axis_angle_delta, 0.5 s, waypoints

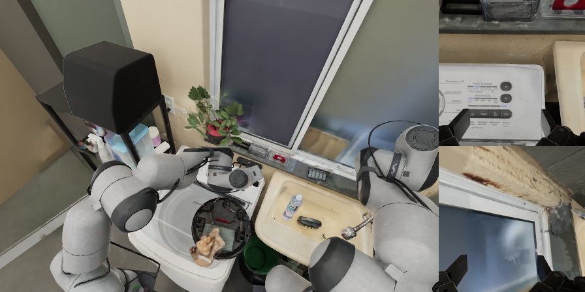R 511 -738 687, 45 -54 -71, -68 30 -67, 88. L 526 -172 349, 51 -19 -84, -32 -95 1, 88. Camera -51 -57 1315, 63 4 -78, 10 -99 3

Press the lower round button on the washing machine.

right position: 0.0 -0.1 0.0; rotation: 0.34 -0.58 -0.74 0.3
left position: -1.4 1.3 0.5; rotation: 0.56 0.71 -0.42 2.0
